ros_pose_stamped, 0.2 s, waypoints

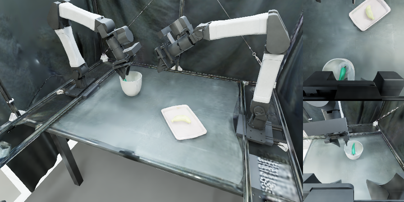R 56 -13 208, 9 77 -63, 99 -12 0, 73. L 18 182 148, 7 -42 -90, -100 -1 -7, 38. Camera -709 -248 599, 75 29 -60, 36 -93 0
right_pose: {position: {x: 0.0559, y: -0.0126, z: 0.2078}, orientation: {x: -0.676, y: -0.599, z: -0.321, w: 0.284}}
right_gripper: {position: 0.0734}
left_pose: {position: {x: 0.0179, y: 0.1819, z: 0.1478}, orientation: {x: 0.690, y: -0.690, z: 0.178, w: 0.130}}
left_gripper: {position: 0.0384}

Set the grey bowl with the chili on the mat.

right_pose: {position: {x: 0.0559, y: -0.0126, z: 0.2078}, orientation: {x: -0.675, y: -0.599, z: -0.323, w: 0.285}}
right_gripper: {position: 0.0740}
left_pose: {position: {x: 0.0177, y: 0.1820, z: 0.1125}, orientation: {x: 0.689, y: -0.690, z: 0.179, w: 0.129}}
left_gripper: {position: 0.0401}
